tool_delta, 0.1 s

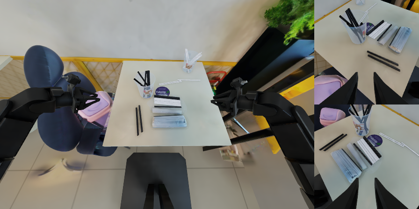R 279 385 252, -62 61 49, 62 1 79, 25. L -267 384 252, 62 62 48, 61 1 -80, 25. Base. Camera 654, 2 87 50, 100 -3 0

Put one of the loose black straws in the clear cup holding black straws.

R500500500500500500501 L500500500500500500501 B510500500
